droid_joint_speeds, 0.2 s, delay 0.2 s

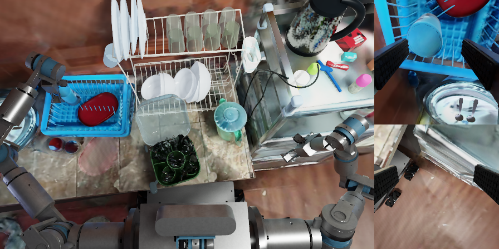R joints 142 -46 -95 -118 72 142 1, 328 -418 191, 21 1 -98, 60 -79 12, 92. L joints -11 47 10 -67 -85 87 62, 598 564 208, 16 18 -97, -98 -4 -17, 68. Camera 32 12 1321, 34 0 -94, -2 -100 -1

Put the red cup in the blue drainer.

[0.00, 0.00, 0.00, 0.00, 0.00, 0.00, 0.00, 0.01, 0.33, -0.81, -0.80, -0.47, -0.50, 0.22, -0.55, 0.25]
